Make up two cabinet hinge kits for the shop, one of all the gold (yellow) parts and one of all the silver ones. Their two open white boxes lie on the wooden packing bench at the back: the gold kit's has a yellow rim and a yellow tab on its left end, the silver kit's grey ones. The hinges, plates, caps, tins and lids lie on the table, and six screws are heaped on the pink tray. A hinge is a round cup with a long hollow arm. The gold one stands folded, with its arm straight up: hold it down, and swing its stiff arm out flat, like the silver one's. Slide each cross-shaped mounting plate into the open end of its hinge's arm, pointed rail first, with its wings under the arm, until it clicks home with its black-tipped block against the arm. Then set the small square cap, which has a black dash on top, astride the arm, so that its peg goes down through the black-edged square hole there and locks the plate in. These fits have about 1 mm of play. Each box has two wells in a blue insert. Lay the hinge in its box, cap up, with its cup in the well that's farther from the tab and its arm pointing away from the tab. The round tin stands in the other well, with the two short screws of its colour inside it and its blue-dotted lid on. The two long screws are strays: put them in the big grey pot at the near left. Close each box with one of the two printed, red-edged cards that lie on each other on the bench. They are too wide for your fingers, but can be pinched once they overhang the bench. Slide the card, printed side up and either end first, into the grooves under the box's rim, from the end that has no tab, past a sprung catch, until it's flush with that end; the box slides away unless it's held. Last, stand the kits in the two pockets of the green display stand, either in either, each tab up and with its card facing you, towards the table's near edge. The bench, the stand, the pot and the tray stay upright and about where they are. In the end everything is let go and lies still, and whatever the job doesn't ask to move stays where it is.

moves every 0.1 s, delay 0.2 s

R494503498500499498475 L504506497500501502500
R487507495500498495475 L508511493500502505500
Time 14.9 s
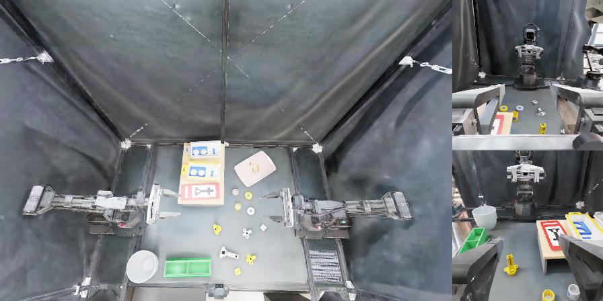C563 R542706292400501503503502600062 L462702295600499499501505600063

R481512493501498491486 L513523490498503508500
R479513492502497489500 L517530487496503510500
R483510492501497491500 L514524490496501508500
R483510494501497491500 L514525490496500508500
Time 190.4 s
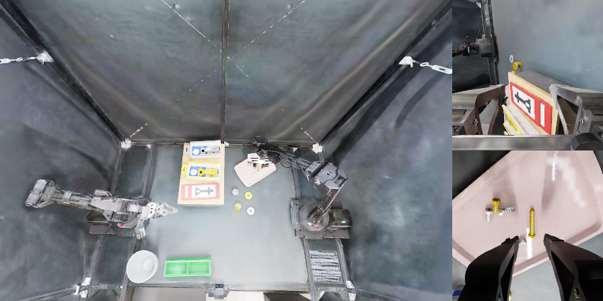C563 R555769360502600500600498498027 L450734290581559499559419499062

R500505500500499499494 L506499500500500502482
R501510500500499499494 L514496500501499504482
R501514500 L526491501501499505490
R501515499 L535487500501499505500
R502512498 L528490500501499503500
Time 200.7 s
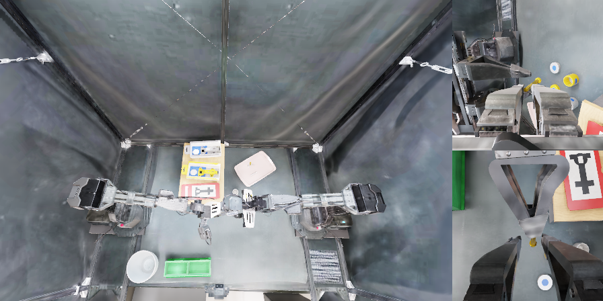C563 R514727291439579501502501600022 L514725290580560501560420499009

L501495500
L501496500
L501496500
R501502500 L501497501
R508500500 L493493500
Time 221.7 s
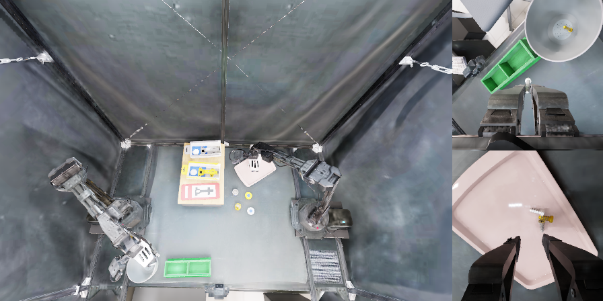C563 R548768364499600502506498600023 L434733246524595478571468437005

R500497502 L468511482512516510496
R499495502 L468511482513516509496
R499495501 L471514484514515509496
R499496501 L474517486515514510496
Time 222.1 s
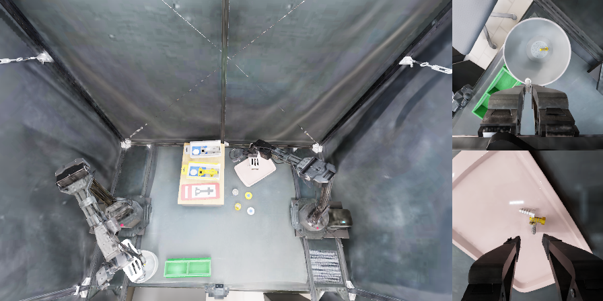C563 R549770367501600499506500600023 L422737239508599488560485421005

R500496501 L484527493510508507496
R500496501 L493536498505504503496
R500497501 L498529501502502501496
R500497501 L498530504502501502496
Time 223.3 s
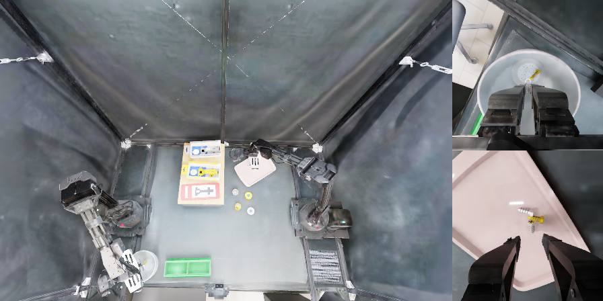C563 R549769367500600500505500600023 L414758234499600500549500413005

L497513506502501501496
L497513506
L497513506
L497512506502501502496
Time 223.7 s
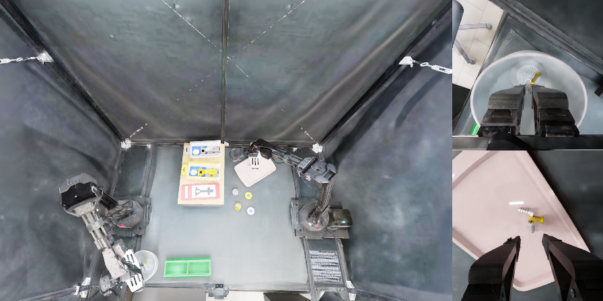C563 R549769367500600500505500600023 L414761234499600500549501413005

L497509506503501502496
L497507506503501501496
L497505506
L498505506
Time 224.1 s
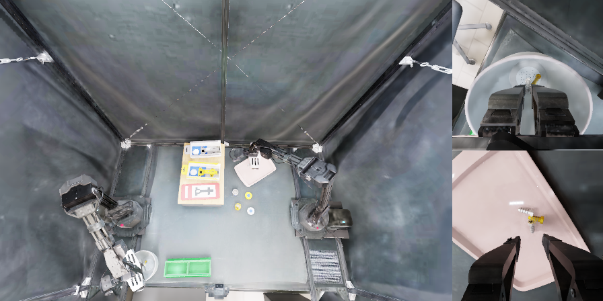C563 R549769367500600500505500600023 L414764234499600500549501413005

L497505506
L497505506
L498504505
L499502503
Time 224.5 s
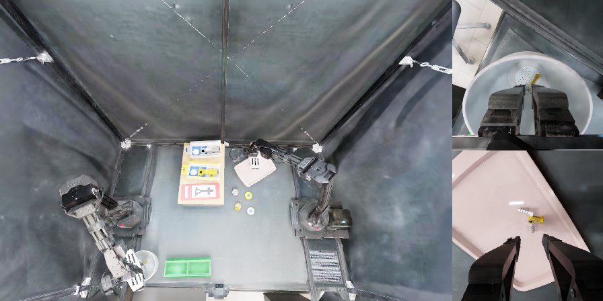C563 R549769367500600500505500600023 L414764234499600501549502413005

L499501502
hold
hold
hold
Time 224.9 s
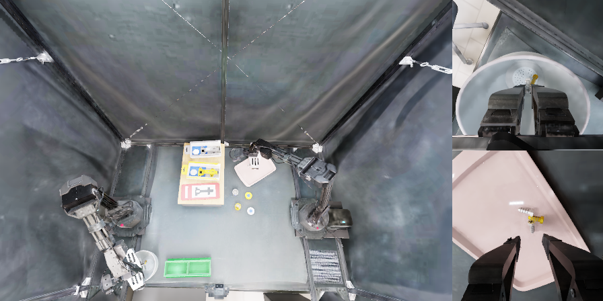C563 R549769367500600500505500600023 L413765235498600502549503413005

hold
hold
R500505500501504500500 L500500500500501500516
R500510502501508499500 L500500500500500501516
R500515501500506499500 L500500500500500500511
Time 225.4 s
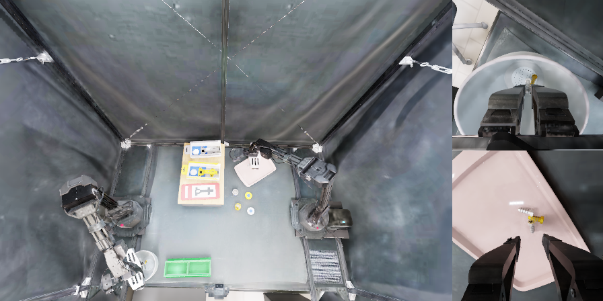C563 R549769367500600500506500600023 L413765235498600503549503413007

R501519498
R502519497 L501485499
R503518496 L501470499
R503515496 L502466497
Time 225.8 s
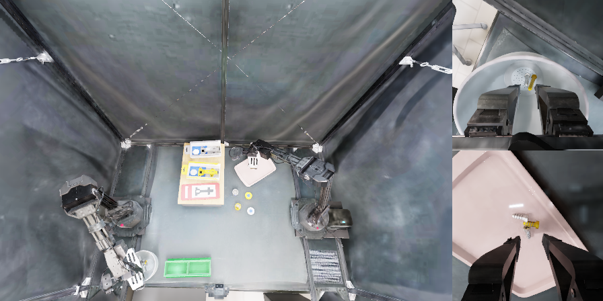C563 R548772369500600502511498599023 L413765236498600503548504412019

R503512496 L502461496
R503510495 L502458496
R504508496 L502462495
R504508495 L501461496
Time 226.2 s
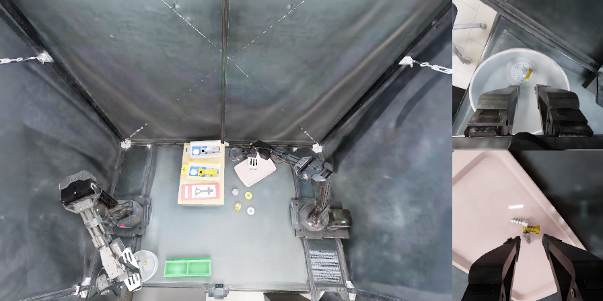C563 R548774369500600502511498599023 L413755237498600505548505413019

R504508495 L501458496
R503508496 L501461495
R503506497499500499476 L501475495
R501504498500500499476 L501487496
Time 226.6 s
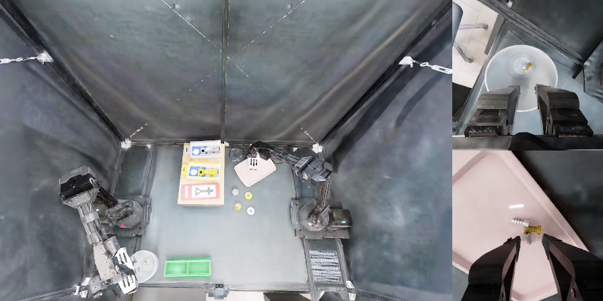C563 R548775368500600501512499599023 L413742236498600505549505413019

R501502498499500500489 L501493496
R500501498499500500493 L501494496
R500501498500500500493 L502493495
R500501498500500500493 L501494495
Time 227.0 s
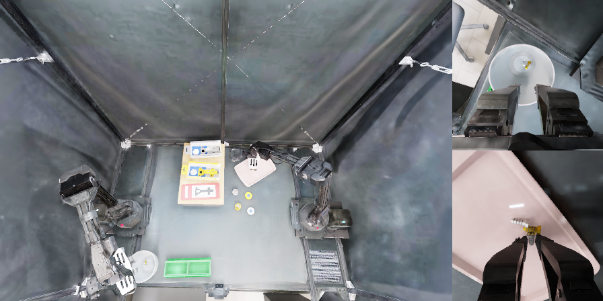C563 R548776368500600501512499599007 L413739236497600505549505413019

R498497494500498500493 L501496497
R495491490501497501493 L501497498
R488486478502497503493 L501498499
R480481470503497506493
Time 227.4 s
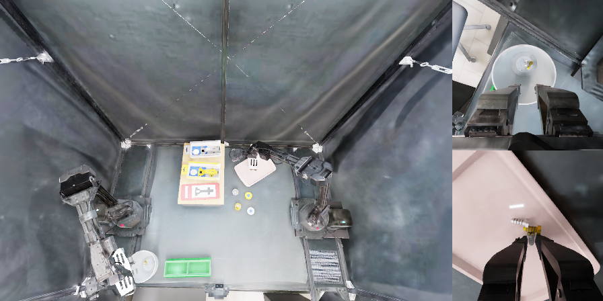C563 R548776368500600501512499599007 L413738235498600503549504413019

R480482476503498506493
R480483477503499507493
R479483474503501508493
R477483471503501509493
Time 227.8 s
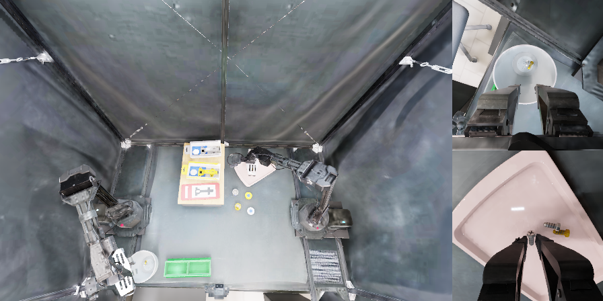C563 R544773359497600502509498600007 L413738235498600503548503413019

R474484467503499510493
R475485466503499510493
R476486468502500509493
R476487468501500509493
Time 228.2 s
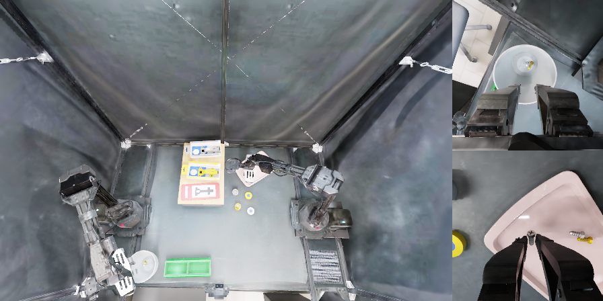C563 R537769348488599505511497599007 L413738235498600503548503413019

R476488468501500509493
R477489470501500509493
R483491479501500507493
R486493483500499505493
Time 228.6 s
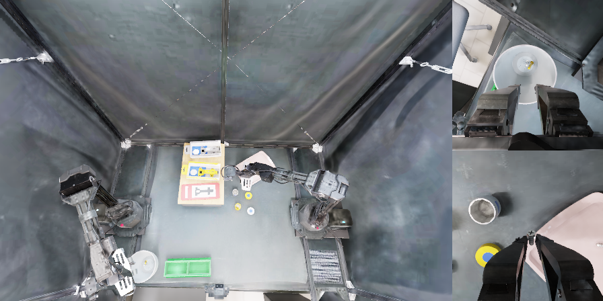C563 R530767337479598505512497599007 L413738235498600503548503413019

R487494485500500505493
R487494485500500505493
R487494486500500505493
R489494489500500504493
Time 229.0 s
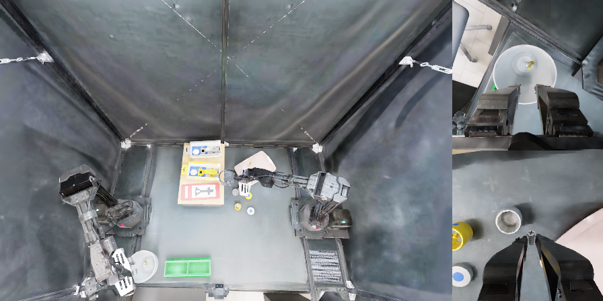C563 R526766331475597505512498599007 L413738235498600503548503413019

R491494491500500503493
R493494494
R493495495
R492497495
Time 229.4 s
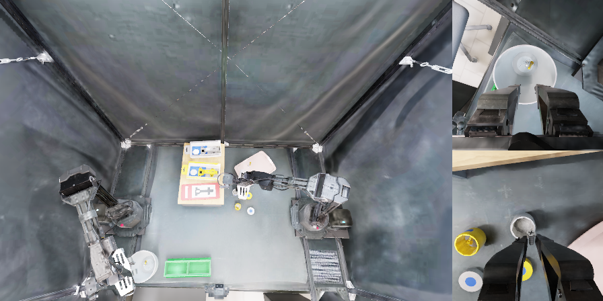C563 R524766327472596504512499599007 L413738235498600503548503413019

R492497494500500503493
R493499494
R494499496
R496499497
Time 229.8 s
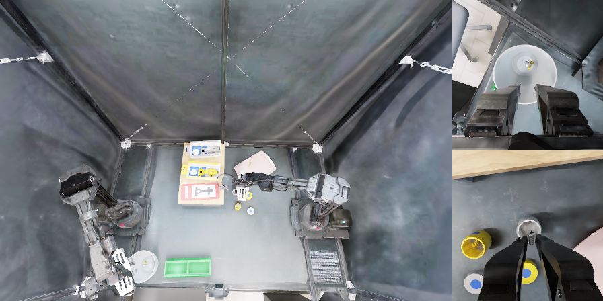C563 R522766325471596504512500599007 L413738235498600503548503413019

R497499498
R497499499
R497499499
R497499499
R498499500
R498499499
R498499500
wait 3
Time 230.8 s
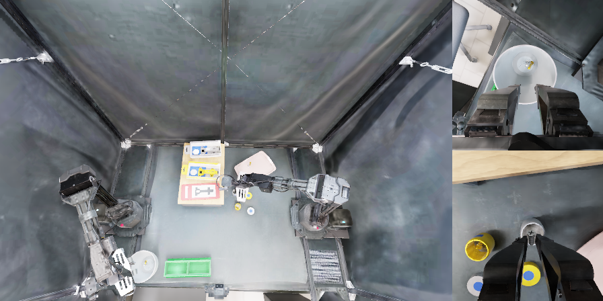C563 R521766324470595504512500599007 L413738235498600503548503413019

R500502502
R500504503501501500493
R501506503
R501508502
R502506501
R503505500
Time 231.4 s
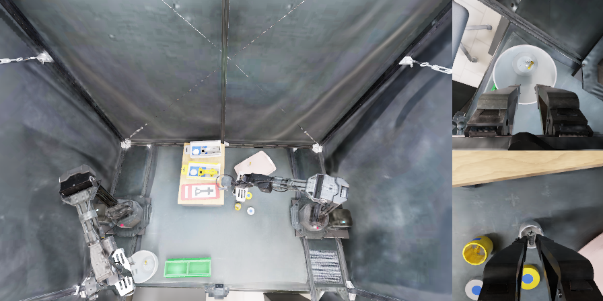C563 R521767325469595505513499599007 L413738235498600503548503413019

R503503500500499499514
R503503500500499499506
R503502500
R503502500
